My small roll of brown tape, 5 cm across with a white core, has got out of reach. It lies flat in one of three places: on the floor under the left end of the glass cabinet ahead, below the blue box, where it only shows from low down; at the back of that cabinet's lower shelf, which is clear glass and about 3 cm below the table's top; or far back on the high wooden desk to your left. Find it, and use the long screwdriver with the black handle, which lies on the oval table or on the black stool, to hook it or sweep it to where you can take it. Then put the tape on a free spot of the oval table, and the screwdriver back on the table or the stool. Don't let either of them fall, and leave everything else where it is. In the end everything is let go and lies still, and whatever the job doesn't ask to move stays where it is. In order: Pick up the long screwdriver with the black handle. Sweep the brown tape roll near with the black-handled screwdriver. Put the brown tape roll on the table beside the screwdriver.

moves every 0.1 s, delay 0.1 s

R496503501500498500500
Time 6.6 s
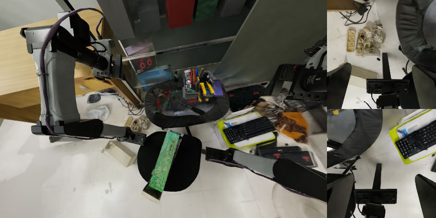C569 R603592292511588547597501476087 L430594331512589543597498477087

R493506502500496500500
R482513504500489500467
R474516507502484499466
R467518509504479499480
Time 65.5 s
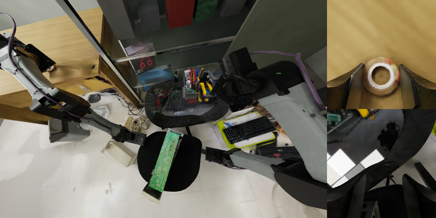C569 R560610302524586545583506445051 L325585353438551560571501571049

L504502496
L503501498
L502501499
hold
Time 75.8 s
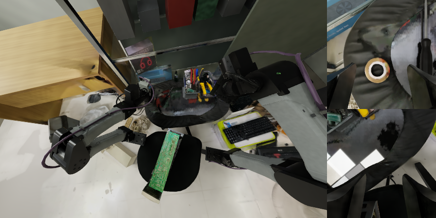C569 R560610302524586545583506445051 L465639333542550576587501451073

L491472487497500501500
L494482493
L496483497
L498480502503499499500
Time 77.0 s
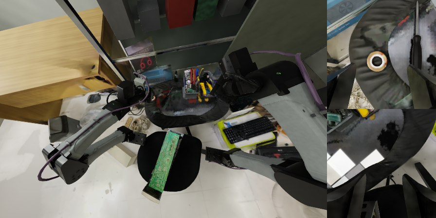C569 R560610302524586545583506445051 L463632329542552574587501450073

L499501501
L499501501
hold
hold
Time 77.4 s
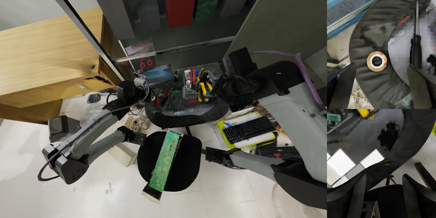C569 R560610302524586545583506445051 L463632329542552574587501450073

hold
hold
hold
hold
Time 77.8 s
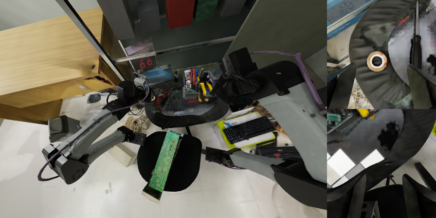C569 R560610302524586545583506445051 L463632329542552574587501450073

hold
hold
hold
hold
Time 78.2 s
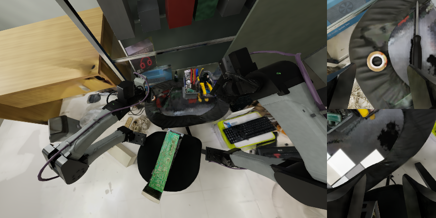C569 R560610302524586545583506445051 L463632329542552574587501450073

done
